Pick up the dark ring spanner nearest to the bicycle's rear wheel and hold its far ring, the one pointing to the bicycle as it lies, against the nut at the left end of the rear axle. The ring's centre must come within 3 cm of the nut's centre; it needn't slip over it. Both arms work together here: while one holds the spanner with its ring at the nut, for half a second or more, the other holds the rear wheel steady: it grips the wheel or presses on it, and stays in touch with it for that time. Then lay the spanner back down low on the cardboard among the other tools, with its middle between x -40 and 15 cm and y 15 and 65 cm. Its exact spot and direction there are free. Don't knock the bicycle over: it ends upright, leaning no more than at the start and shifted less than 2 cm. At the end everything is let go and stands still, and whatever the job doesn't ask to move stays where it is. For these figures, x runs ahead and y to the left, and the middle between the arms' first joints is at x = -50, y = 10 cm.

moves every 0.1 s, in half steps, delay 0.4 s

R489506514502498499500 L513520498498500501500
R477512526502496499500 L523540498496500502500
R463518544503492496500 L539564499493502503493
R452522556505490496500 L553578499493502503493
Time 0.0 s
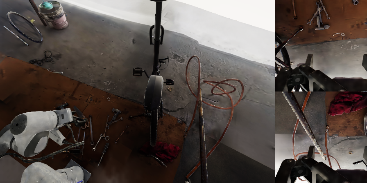C559 R574694236522588543412499547089e490649111 L416694321522589541413499550089e357649184

R452524556505490497500 L558578501493500503494
R452524556505488497500 L564580498490500503493
R452524556507488497500 L564580500490500503492
R449524560507488497500 L566582499488500503492
R461520548505490497500 L554562501490500503500
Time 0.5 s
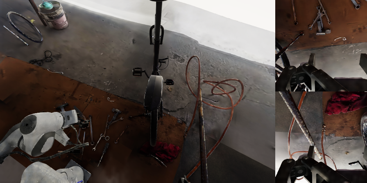C559 R570696241521587544410500543089e492648111 L419703321520591538414498551082e358647186

R459520548505490497500 L555564500490500503493
R458520551507488497500 L557568499490500503493
R452522556509486496500 L564578498488500503494
R459520544507490497500 L555564498490500503500
R459522544505488497500 L556566497488500503492
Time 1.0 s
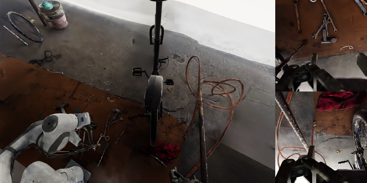C559 R562700250520586548406502535089e496645112 L427717320516594532415497552074e362639195

R457522549507488497500 L559570498487500502493
R452522556507486497500 L564574500487500504495
R460520546505488497500 L556558502488500503500
R460522546505488497500 L560562505488500503493
R457522549505488497500 L564566505488500503493
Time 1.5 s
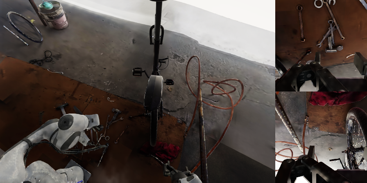C559 R555703259518583552404504527089e501642115 L434730319513596525415497553062e368631207

R451524555507486497500 L570576502487500504494
R459520544505490497500 L561562502488500503500
R459524544505490497500 L562566504488498503492
R457524545505490497500 L564570505488498503492
R451526550505488497500 L568578503487500504495
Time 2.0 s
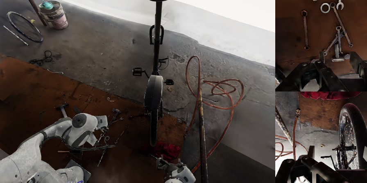C559 R547707267516581556402506519089e505637120 L441743319509598518416497555052e376625220

R458522542504492498500 L559562503487500502500
R460524541 L562568504490500503493
R462522540503498501500 L564572505490498503493
R458520547 L570580502488498503493
R467514538503498501500 L559564503492498502500
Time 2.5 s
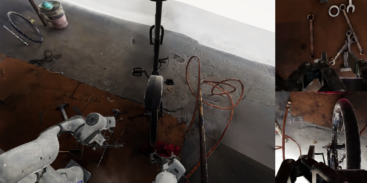C559 R540711275514579559401509511089e509632128 L448755318505599511417498556044e387623235

R473512535 L555570505492500502494
R476510534 L554576505493500503494
R476510534 L555584505493500503500
R482506527 L546568504
R487504524 L543574506
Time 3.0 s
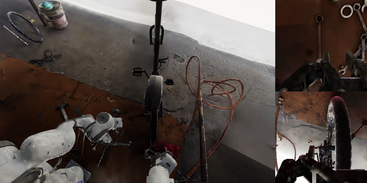C559 R533716281513579560401510508089e509628136 L456768317502600504417500556036e398625250

R494502520 L537574507
R498500519 L532572507
R501498515 L527556505
R502496513 L521548508
R503496512 L516540510
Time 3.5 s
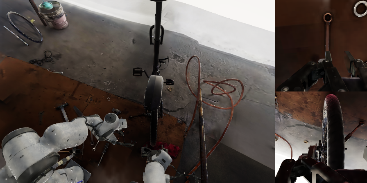C559 R528719284511579560401509507089e509626141 L462781317500600499418501557031e407630263

R503494510 L514536511
R504494509 L514532511
R504494509 L513526509
R504494509 L513522509
R504494509 L511520508
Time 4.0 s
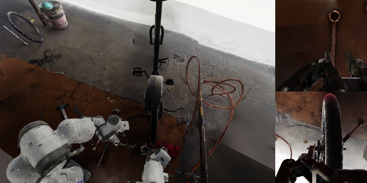C559 R527720286511579560401509507089e509626143 L464792316500600498418501557031e413635271

R506494508 L511518508
R506494508 L511514508
R506492508 L511512508
R506492508 L511510508
R506492508 L511506508
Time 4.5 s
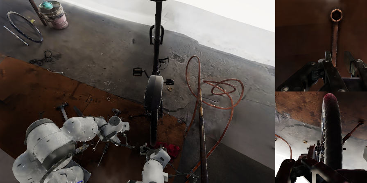C559 R527720286511579560401509507089e509626144 L465796317500600498418501557031e416638274

R505494506 L510502506
R505494506 L510500506
R505494506 L510498506
R504496505 L508498507
R503496505 L508498507
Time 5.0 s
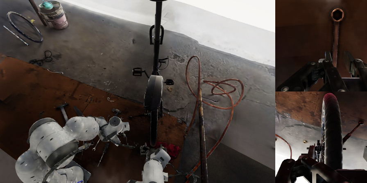C559 R527720286511579560401509507089e509626144 L465799317500600498418501557031e417640275

R503496505 L507500505
R503496505 L506500504
R504496505 L506500504
R504496505 L504500505
R504496503 L504500505
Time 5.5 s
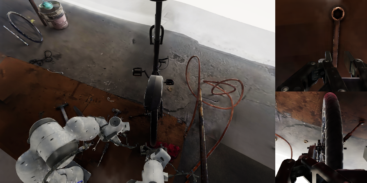C559 R527720286512579560401509508089e509626144 L465798317500600499418501557031e418640275

R502496504 L504500505
R502498504 L504500503
R502498504 L504500503
L504500503
R502498504 L504500503
R501496502
R501498502
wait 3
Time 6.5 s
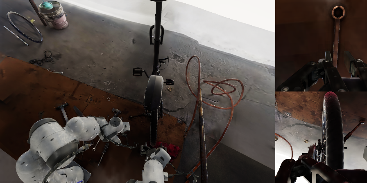C559 R528719287512579560401509508089e509626144 L466798317500600500417500557031e418640275

hold
L497506499
L496512497
L496514495
L497516495
L497516495
L497514495
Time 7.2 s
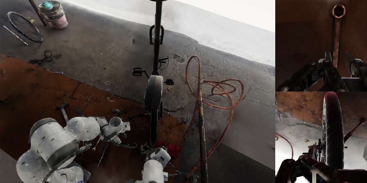C559 R528719287512579561401509509089e508626144 L466799318500600500417500556031e418640275

L496512495
L496508497
L499508498
L499506498
L499506498
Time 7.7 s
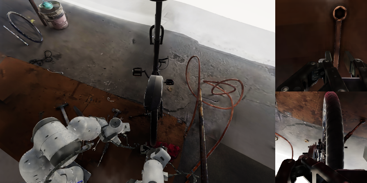C559 R528719287512579561401509509089e508626144 L465801317500600500417500556031e420642277

L500506500
L500508500
L500508500
L500508500
L500508500
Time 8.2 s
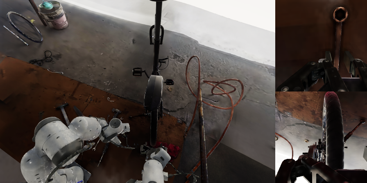C559 R528719287512579561401509509089e508626144 L465803317500600500417500556031e421642277

L500510500
L500512500
L499514498
L500500500
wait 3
L500500500500500500470
L499500498500500500470
L499500498500500500473
L498502496500500500482
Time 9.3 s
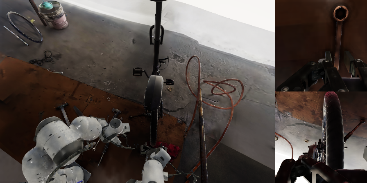C559 R528719287512579561401509509089e508626144 L465804317501600501417500556031e421643278

L498502496500500500491
L498502496500500500492
L498502496500500500492
L498502496
L498502496
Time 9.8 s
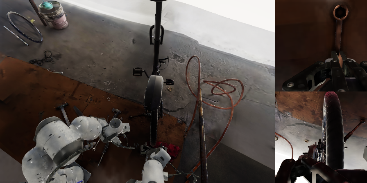C559 R528719287512579561401509509089e508626145 L465804317501600501417500556009e421643277

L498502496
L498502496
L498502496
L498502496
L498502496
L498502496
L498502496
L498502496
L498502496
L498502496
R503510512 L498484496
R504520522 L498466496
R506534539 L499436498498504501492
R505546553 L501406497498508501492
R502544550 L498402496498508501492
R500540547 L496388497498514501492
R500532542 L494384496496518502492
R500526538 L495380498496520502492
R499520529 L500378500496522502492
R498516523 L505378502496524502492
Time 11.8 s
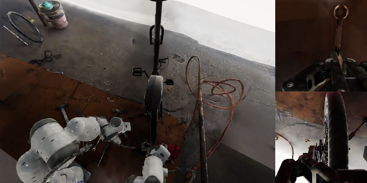C559 R529724292513578561401510509089e509624154 L468796318501600502419500558009e418639274

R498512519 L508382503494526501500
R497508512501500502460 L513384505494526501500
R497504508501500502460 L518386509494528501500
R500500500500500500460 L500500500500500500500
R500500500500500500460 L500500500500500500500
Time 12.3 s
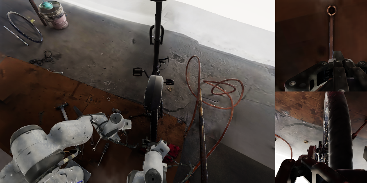C559 R530728297513579561401509509089e510623163 L470779320500600503426498568001e410631264

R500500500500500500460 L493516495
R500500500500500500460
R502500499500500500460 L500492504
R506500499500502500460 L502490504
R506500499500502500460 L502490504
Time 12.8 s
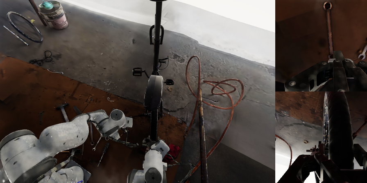C559 R530729298512578561401509509053e510623165 L472770322500600503431498573001e406628259

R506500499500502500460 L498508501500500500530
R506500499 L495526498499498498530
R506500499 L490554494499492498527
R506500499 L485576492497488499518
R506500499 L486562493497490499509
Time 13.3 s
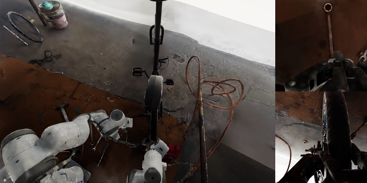C559 R529729298512578561401509508044e510623165 L471771321500600502432498573003e407629261

R506500499 L486564498497490499500
R506500499 L490558503497490499500
R506500499 L492556502497490499500
R506500499 L495548503497490499500
R506500499 L497540504500492500500
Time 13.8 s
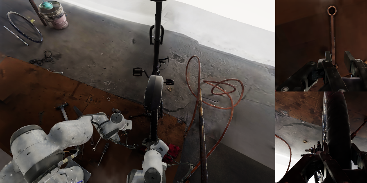C559 R529729298512578561401509508044e510623165 L470781319500600501428499570031e410632266

R506500499 L501532506
R506500499 L503524507
R506500499 L503518507
R506500499 L504512509
R506500499 L505512511
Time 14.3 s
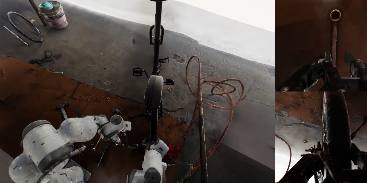C559 R529729298512578561401509508044e510623165 L468792318500600500425500566031e415636272

R506500499 L505512511
R506500499 L507510510
R506500499 L507508510
R506500499 L507504510
R506500499 L505500511
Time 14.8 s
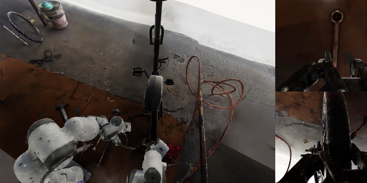C559 R529729298512578561401509508044e510623165 L468796318500600500424500565031e417639274

R506500499 L505498511
R506500499 L505496511
R506500499 L505494511
R506500499 L504494509
R506500499 L504494509
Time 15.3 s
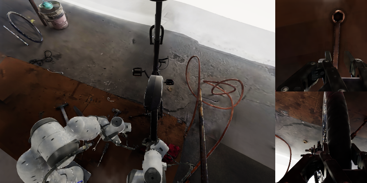C559 R529729298512578561401509508044e510623165 L468798318500600500424500565031e418640276

R506500499 L504494509
R506500499 L504494509
R506500499 L504494509
R506500499 L503494507
R506500499 L503496505
R506500499
R506500499
R506500499
R506500499
R506500499 L497504499
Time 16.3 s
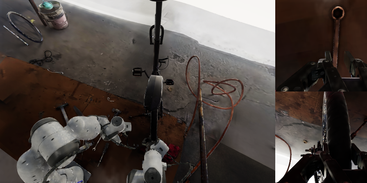C559 R529729298512578561401509508044e510623165 L469798319500600501424500565031e418640276

R506500499 L496510497498498501500
R506500499 L496516497
R506500499 L498520496
R506500499 L499520498
R506500499 L502518499498500501500
R506500499 L503514501
R506500499 L503512501
R506500499 L503510501
R506500499 L503510501
